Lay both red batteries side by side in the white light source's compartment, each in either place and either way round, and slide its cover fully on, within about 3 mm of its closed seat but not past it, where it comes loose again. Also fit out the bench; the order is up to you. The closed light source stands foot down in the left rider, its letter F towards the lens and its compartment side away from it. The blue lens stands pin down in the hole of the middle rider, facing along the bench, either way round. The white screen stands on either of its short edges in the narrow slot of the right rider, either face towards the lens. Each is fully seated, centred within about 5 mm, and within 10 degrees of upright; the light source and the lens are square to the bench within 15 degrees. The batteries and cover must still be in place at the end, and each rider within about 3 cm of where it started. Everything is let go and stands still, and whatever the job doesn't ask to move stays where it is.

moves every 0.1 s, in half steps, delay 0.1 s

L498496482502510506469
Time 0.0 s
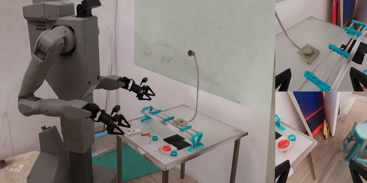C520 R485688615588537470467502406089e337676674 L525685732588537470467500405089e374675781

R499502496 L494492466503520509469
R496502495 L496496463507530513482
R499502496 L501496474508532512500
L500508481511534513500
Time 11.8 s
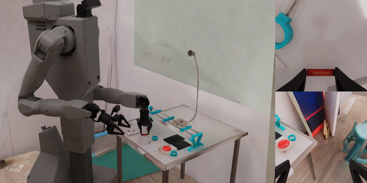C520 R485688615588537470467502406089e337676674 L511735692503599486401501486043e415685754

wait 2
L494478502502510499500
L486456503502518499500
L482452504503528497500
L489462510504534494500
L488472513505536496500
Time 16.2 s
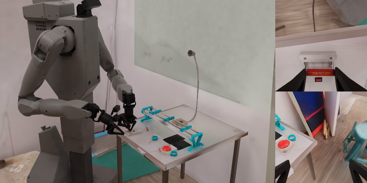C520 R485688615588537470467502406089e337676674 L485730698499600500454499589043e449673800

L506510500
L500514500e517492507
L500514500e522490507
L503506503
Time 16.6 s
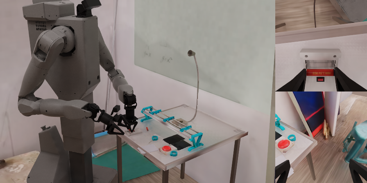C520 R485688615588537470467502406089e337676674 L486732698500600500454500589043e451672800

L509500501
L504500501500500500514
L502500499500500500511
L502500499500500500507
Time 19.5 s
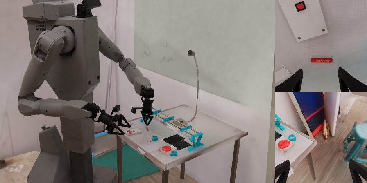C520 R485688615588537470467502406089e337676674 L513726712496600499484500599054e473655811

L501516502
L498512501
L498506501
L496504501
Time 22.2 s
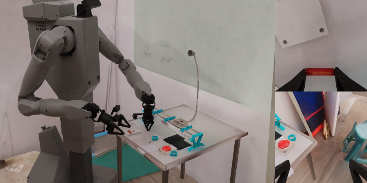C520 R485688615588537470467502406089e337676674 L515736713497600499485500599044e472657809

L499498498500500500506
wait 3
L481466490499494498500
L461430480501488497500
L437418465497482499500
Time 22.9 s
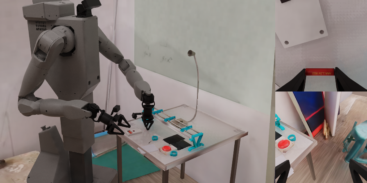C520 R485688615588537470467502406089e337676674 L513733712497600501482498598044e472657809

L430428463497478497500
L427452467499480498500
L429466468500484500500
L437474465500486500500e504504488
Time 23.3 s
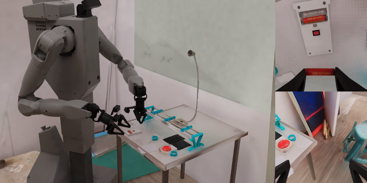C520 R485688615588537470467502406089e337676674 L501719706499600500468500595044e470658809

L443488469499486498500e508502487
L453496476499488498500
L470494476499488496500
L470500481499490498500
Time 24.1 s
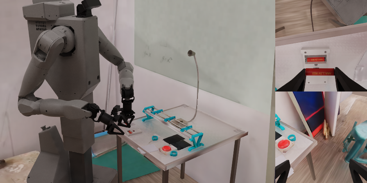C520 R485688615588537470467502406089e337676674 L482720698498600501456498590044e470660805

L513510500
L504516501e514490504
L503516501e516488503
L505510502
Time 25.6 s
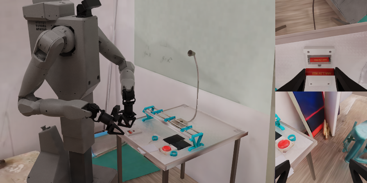C520 R485688615588537470467502406089e337676674 L484723697499600500456500590044e472659805

L503532501
L496524499
L494520500
L491518499e504498499
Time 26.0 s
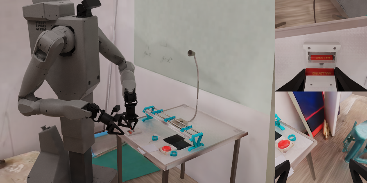C520 R485688615588537470467502406089e337676674 L488728698501600500454500589044e472659805

L490518497e508498497
L490516497
L499514496
L500512494
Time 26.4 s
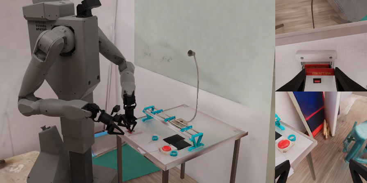C520 R485688615588537470467502406089e337676674 L485732699500600501455499589044e472659805

L496510495
L496506495
L497506497498500501514
L497504497498500501511
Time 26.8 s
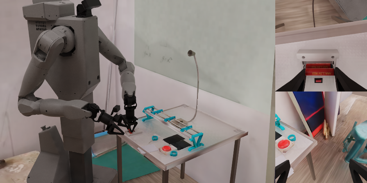C520 R485688615588537470467502406089e337676674 L486732698500600500455500589045e472659804

L494504500500500500507
L493502498
L496500499
L496500499
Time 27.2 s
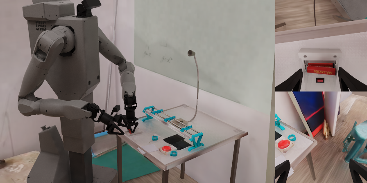C520 R485688615588537470467502406089e337676674 L487733698501600500455500589054e472659804

L496500499
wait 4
L496500499
L494500500500502500500
L496500499
hold
L498502501501500502495
L498502501500500500495
L500500500500502500492
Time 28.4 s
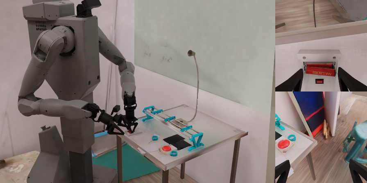C520 R485688615588537470467502406089e337676674 L486733698501600500455500589051e472659804

L500500500500500500492
L500500500500500500492
L500500500500500500492
L500500500500500500495
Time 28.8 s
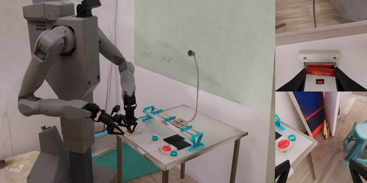C520 R485688615588537470467502406089e337676674 L486733698501600500455500590044e472659804

L500500500500500500495
L500488500500500500506
L500476500
L502480499
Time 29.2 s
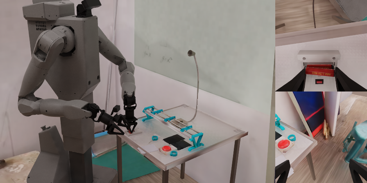C520 R485688615588537470467502406089e337676674 L485732698500600500456500590044e472659804

L506490498
L504496501
L504498501
L504498501
L504498501
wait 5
L497504497500494500500
L492508494500488500500
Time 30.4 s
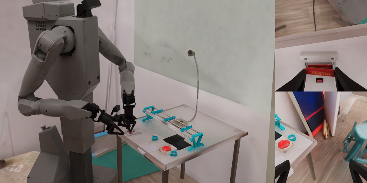C520 R485688615588537470467502406089e337676674 L484730697500600500456500590044e472659804

L487508492500484500500
L487508492500488500500
L485512493
L492514494
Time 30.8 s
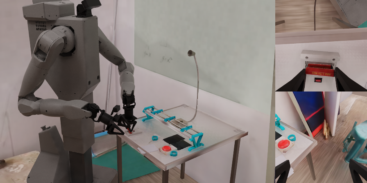C520 R485688615588537470467502406089e337676674 L484731697501600500447500585044e471660804

L497510497
L495506498
L494502496498502501514
L494502494498502501511
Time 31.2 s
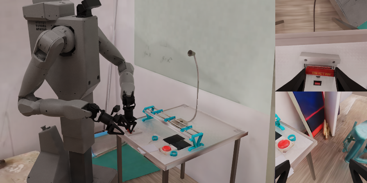C520 R485688615588537470467502406089e337676674 L484732697501600501447500585046e471661803

L494502496500500500507
L494502496
L494502496
Le506496500
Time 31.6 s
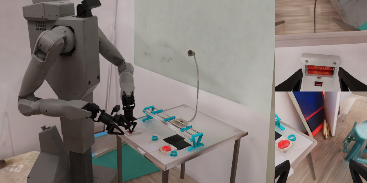C520 R485688615588537470467502406089e337676674 L484732697501600500447500585055e471661803

Le508494499
hold
L504498501
hold
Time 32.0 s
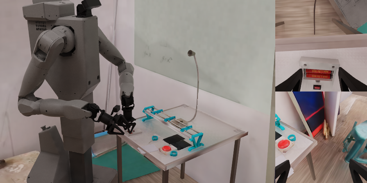C520 R485688615588537470467502406089e337676674 L483733697500600500447500585055e471661803

hold
hold
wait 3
L525474491496500506500
L552446479491498512500
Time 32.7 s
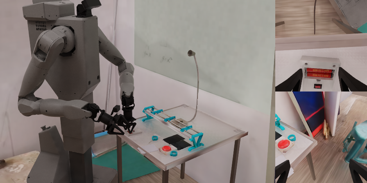C520 R485688615588537470467502406089e337676674 L483732696499600500447500585055e472660803

L577442471488494513500
L587456469487494511500
L564476477490496514500
L558484477490496514500
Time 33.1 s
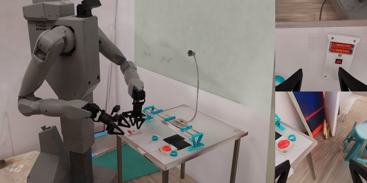C520 R485688615588537470467502406089e337676674 L497722692490599492444501583055e476658800

L558486471488496515500
L561486470490496514500
L566490470490496514500
L571490466488496513500
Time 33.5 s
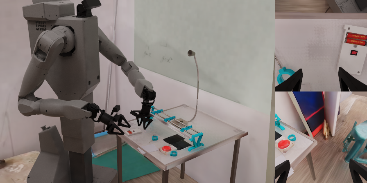C520 R485688615588537470467502406089e337676674 L507721688479597485442499581055e479658796

L565496468488496513500e525492463
L556506474489496512500e521494463
L551512478491496512500
L539514478493496511500
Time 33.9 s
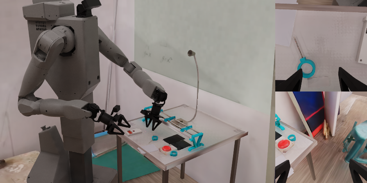C520 R485688615588537470467502406089e337676674 L520721683470593478439500579055e483657789

L529510479493498509500
L522508484494498506500
L511512490
L505514496
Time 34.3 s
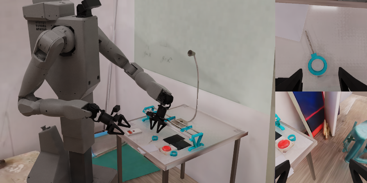C520 R485688615588537470467502406089e337676674 L525723680466590474438499578055e485657784

L499514496
L499514496
L499514496
L499514496
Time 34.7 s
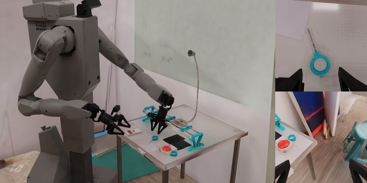C520 R485688615588537470467502406089e337676674 L527725680466590473437500578055e485658783

L497512499
L496510499
L495506498
L497504497
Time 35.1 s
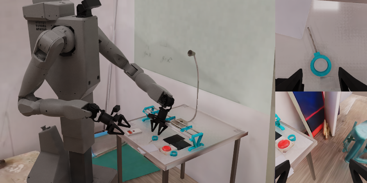C520 R485688615588537470467502406089e337676674 L527727680466590472437500578055e484658782

L497502497
hold
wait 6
L497514499
L496524499500502500500
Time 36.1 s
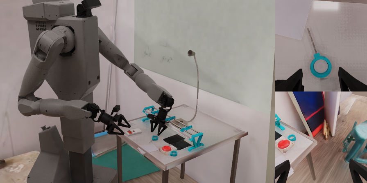C520 R485688615588537470467502406089e337676674 L527727679466590472437500578055e484658782

L494528500
L494522500
L500516500
L501514502
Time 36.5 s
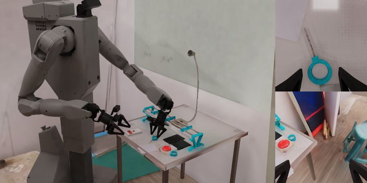C520 R485688615588537470467502406089e337676674 L526732679466590473438500578055e483659781

L501512502
L499514503
L500514500
L500512500
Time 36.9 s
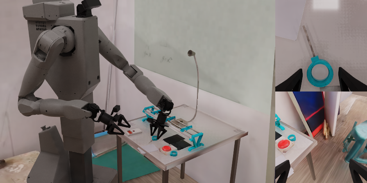C520 R485688615588537470467502406089e337676674 L526734679466590473438500578055e483660780

L500508500
hold
L500500500500500500494
L501500502500500500494
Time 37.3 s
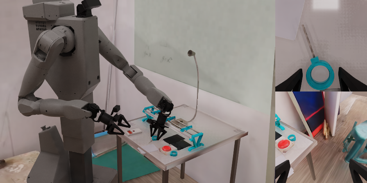C520 R485688615588537470467502406089e337676674 L526735679466590473438500578054e483660779

L501500502500500500488
L500500500500500500488
L500500500500500500488
L500500500500500500488
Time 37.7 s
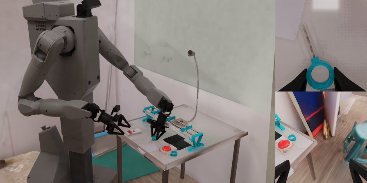C520 R485688615588537470467502406089e337676674 L526735679466590473438500578039e483660779

L501500502500500500494
L500500500500500500494
L500500500500500500494
L500500500500500500504
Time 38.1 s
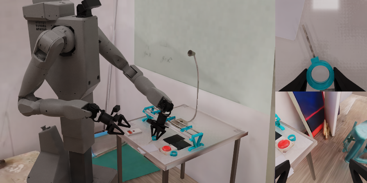C520 R485688615588537470467502406089e337676674 L526735679466590473438500578039e483660780

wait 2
L506476506501506491500
L510454511501512485500
L510448511500520477500
L519456519501522472500
L524460519500522470500
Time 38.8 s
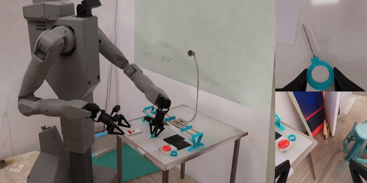C520 R485688615588537470467502406089e337676674 L525730680473593476447506584039e484658784

L519462517500524470500
L516464516500524470500
L518464515501524472500
L521462516501522472500
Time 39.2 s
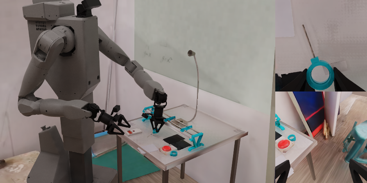C520 R485688615588537470467502406089e337676674 L528724683489597480464515592039e486654790

L521462516500522470500
L519464517500524470500
L517466519500524470500
L519464519500524470500
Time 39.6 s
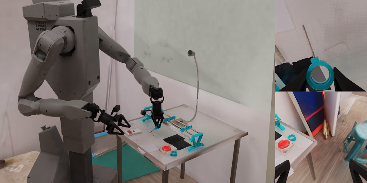C520 R485688615588537470467502406089e337676674 L531717685506598480484520597039e488650796

L519464519501522472500
L519464519503522471500
L519464519500524470500
L517464517500524470500
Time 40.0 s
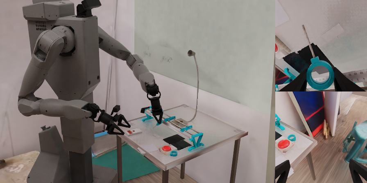C520 R485688615588537470467502406089e337676674 L534711688522595479505521598039e489646802

L519466523501522472500
L520466521501522472500
L520464521501522472500
L520464521502522470500
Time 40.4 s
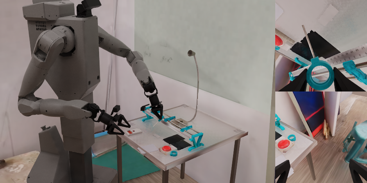C520 R485688615588537470467502406089e337676674 L537705691537589473525518595039e489641809

L518466521502522470500
L518466521501524472500
L518466521501524472500
L521464524502522470500e488478538
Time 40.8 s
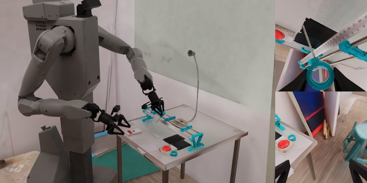C520 R485688615588537470467502406089e337676674 L539699694549580466544511589039e488636816

L521466522503522471500e487478536
L516470520501522472500
L516470522501522472500
L518472526501522472500
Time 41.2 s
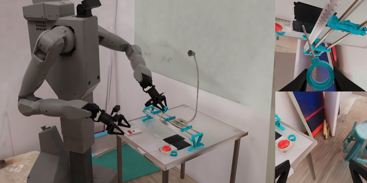C520 R485688615588537470467502406089e337676674 L543693697558569457560499580039e486631823

L521468524501520472500
L526464525500520470500
L524462521500522470500
L523470524500522470500
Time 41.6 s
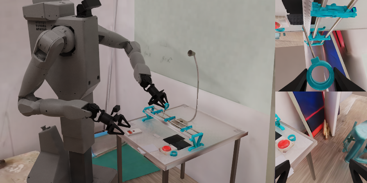C520 R485688615588537470467502406089e337676674 L545688700562558447571486569039e484626830

L522476526500520470500
L524482526500520470500
L524488526501522472500
L520492521500512483500
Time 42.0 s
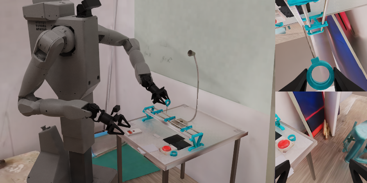C520 R485688615588537470467502406089e337676674 L548684703563544436578471556039e482621835

L513502512
L507508502e511490496
L503512501e514488493
L505506496
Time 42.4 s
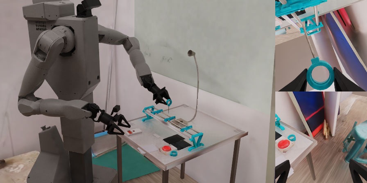C520 R485688615588537470467502406089e337676674 L549686707563543435578466553039e482619836

L514496493
L511502496
L505506496
L503500497
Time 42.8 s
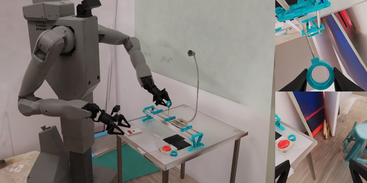C520 R485688615588537470467502406089e337676674 L550688706563542435578466553039e483619835

L503496497
L503494497
L501496497
L501496497
L501496497
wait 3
L504502501
L511504500
L514508504
L511506502
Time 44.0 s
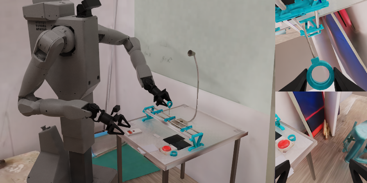C520 R485688615588537470467502406089e337676674 L551688706563541435577466554039e483619835

L504508501
L502508499
L500506500
hold
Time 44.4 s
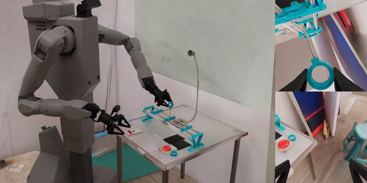C520 R485688615588537470467502406089e337676674 L553689706564541435577466554039e484620834

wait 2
L500506500
L498508501
L498510501
L496512499
L496518499
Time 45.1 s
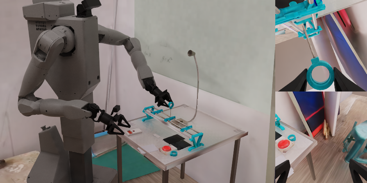C520 R485688615588537470467502406089e337676674 L553690706564540434577466554039e484620834

L496520499
L497514499
L498514501
L498516501
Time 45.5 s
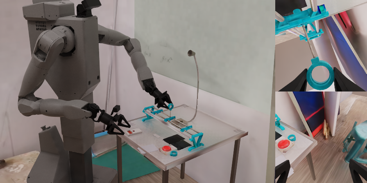C520 R485688615588537470467502406089e337676674 L553692706564541434577466554039e484621833

L498514501
L496518501e507498495
L497522503
L497522503
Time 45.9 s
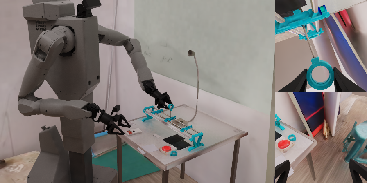C520 R485688615588537470467502406089e337676674 L553693706564539434577466554039e484622833

L501510502
L500500500500500500500
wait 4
L500504500503500501500
hold
L500504500503498503500
L498508501
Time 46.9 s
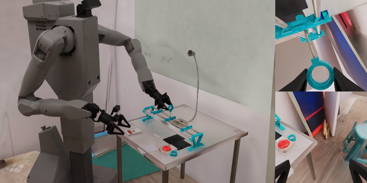C520 R485688615588537470467502406089e337676674 L553695706564540434577466554039e485622832

L499510503
L499506503
L498506501
L499506503
L498506501
L498506501
L498506501
L499506503
L498506501
L498504501500500500524
